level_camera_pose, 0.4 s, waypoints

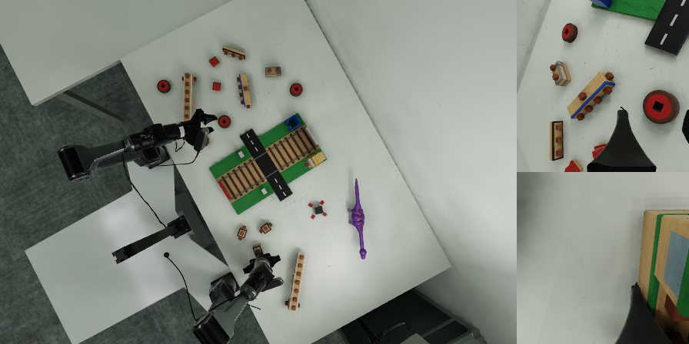R 18 1315 -295, 0 100 0, -94 0 -35, 31. L -167 1197 228, 70 65 30, -32 66 -67, 47. Camera 1331, 0 100 4, 100 0 0
R504829176500600500406500465031 L458799307570565530468566433047

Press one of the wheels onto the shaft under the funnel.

R505816180502600504408503461000 L458799307570565530468567433047
